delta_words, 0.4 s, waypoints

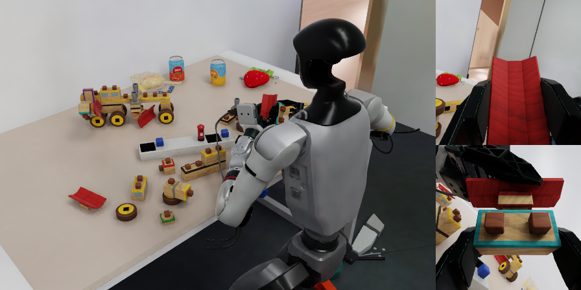R 157 610 1113, -90 -37 -23, 17 -77 61, 63. L 136 574 1095, 43 -39 81, 80 -26 -55, 44. Camera 754, 0 54 84, 100 1 0

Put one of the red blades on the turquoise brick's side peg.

R up 10 near 7 ccw 2 tipleft 2 close 14 L right 7 down 13 away 4 tipnear 3 cw 1 tipleft 1 close 14
